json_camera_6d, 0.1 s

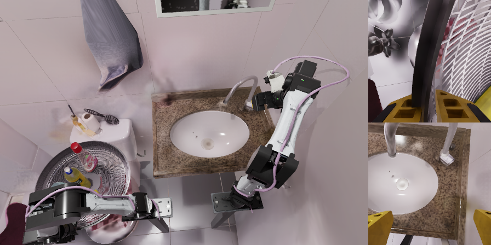R 326 -81 797, -10 3 99, 98 -17 10, 87. L -497 467 909, -18 36 91, -2 -93 37, 8. Camera 930, -1 -54 -84
{"right": {"position": [0.326, -0.081, 0.797], "rotation": [-0.177, -0.984, 0.013, 0.980, -0.175, 0.100], "gripper": 0.087}, "left": {"position": [-0.497, 0.467, 0.909], "rotation": [-0.983, -0.053, -0.175, -0.016, -0.930, 0.368], "gripper": 0.008}}

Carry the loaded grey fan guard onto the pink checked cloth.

{"right": {"position": [0.326, -0.080, 0.797], "rotation": [-0.176, -0.984, 0.013, 0.980, -0.174, 0.102], "gripper": 0.088}, "left": {"position": [-0.481, 0.483, 0.955], "rotation": [-0.980, 0.020, -0.197, -0.074, -0.960, 0.270], "gripper": 0.000}}
